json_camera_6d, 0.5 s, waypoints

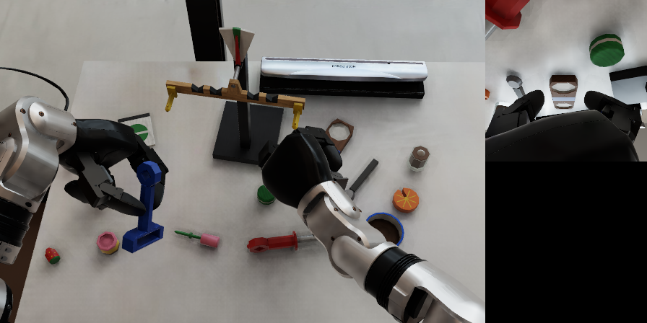R 95 5 779, 38 -11 92, -84 -46 29, 48, tips -15 48 127, -16 105 125, -48 37 56. L -111 53 629, 63 75 -21, 52 -21 83, 14, tips 20 75 120, 24 96 125, 51 43 48. Camera 708, -4 -50 -87
{"right": {"position": [0.095, 0.005, 0.779], "rotation": [-0.389, 0.883, 0.263, -0.840, -0.457, 0.294], "gripper": 0.048, "thumb": [-0.015, 0.048, 0.127], "index": [-0.016, 0.105, 0.125], "middle": [-0.048, 0.037, 0.056]}, "left": {"position": [-0.111, 0.053, 0.629], "rotation": [-0.574, 0.629, 0.525, 0.524, -0.210, 0.825], "gripper": 0.014, "thumb": [0.020, 0.075, 0.120], "index": [0.024, 0.096, 0.125], "middle": [0.051, 0.043, 0.048]}}

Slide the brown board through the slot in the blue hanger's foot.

{"right": {"position": [0.099, 0.012, 0.793], "rotation": [-0.402, 0.880, 0.252, -0.833, -0.466, 0.297], "gripper": 0.046, "thumb": [-0.015, 0.049, 0.127], "index": [-0.016, 0.104, 0.124], "middle": [-0.048, 0.037, 0.056]}, "left": {"position": [-0.111, 0.053, 0.629], "rotation": [-0.574, 0.630, 0.523, 0.523, -0.209, 0.826], "gripper": 0.000, "thumb": [0.020, 0.075, 0.120], "index": [0.024, 0.096, 0.125], "middle": [0.051, 0.043, 0.048]}}
